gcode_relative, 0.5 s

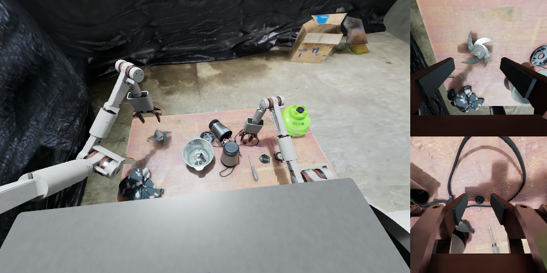R 525 -302 35, 1 1 -100, -26 -96 -1, 43. L 606 241 190, 0 1 -100, -1 -100 -1, 77. Base. Head -6 59. Camera 116 -7 804, 51 -5 -86, -10 -100 0

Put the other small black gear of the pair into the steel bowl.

T1 G91 G1 X-1.5 Y0.0 Z-17.9 A0.0 B0.4 C0.0 S38.8
T2 G91 G1 X0.0 Y0.0 Z0.0 A0.0 B0.0 C0.0 S77.9
